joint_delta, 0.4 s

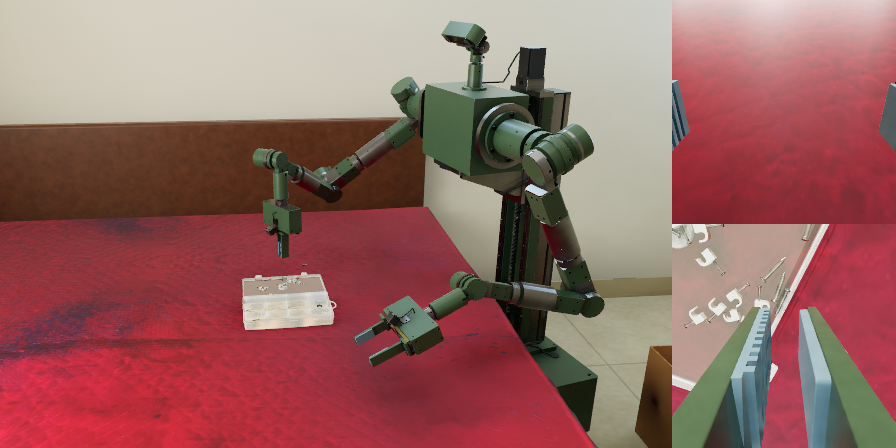R joints 142 -78 -118 -81 39 120 17, 486 -230 85, 1 7 -100, 26 -96 -6, 12. L joints -63 -90 102 -130 20 37 -16, 464 391 91, 93 -1 -38, -1 -100 1, 86. Camera 983 1618 874, -32 -88 -34, -94 34 0

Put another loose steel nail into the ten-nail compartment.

R481521495468511499533511 L497504499498497504500500
